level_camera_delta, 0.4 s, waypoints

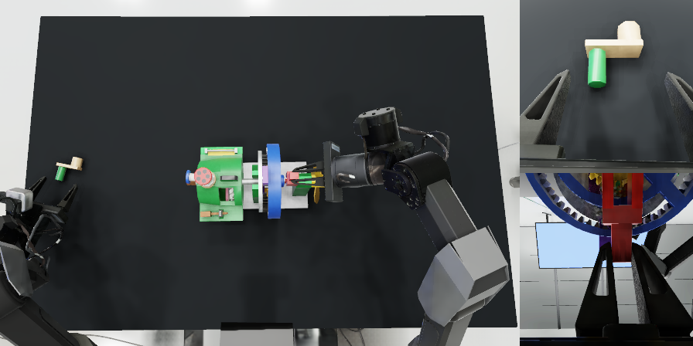R 71 662 85, -84 54 -2, 1 -1 -100, 14. L -489 819 83, 20 47 86, 97 1 -23, 72. Camera 853, 0 99 14, 100 0 0

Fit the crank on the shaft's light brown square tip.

R500508500501500500486 L500500500500500500501
